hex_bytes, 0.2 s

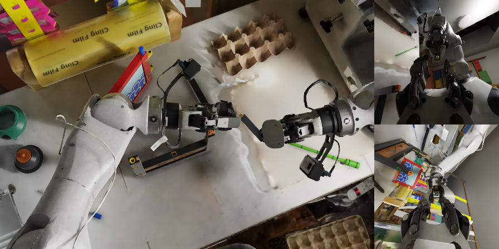R 160 820 239, -98 7 -21, 4 -87 -49, 13. L 95 803 267, 100 7 -3, 5 -87 -49, 33. Camera 1063, 0 95 30, 100 0 0

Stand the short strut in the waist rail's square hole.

800800800800800800FFF80780382E800800800B8B
